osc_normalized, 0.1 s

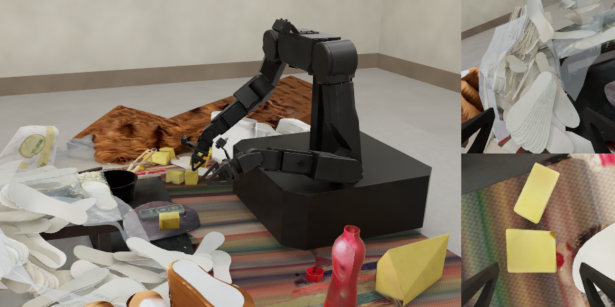R 283 -488 83, 37 -15 -92, -38 -93 0, 90. L 448 219 311, 94 -1 -33, -11 -95 -29, 99. Camera 909 1684 962, -32 -88 -34, -94 35 0

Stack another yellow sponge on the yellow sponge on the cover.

[0.032, -0.013, -0.071, 0.000, -0.007, 0.004, -0.83, 0.000, 0.000, 0.000, 0.000, 0.000, 0.000, -0.99]
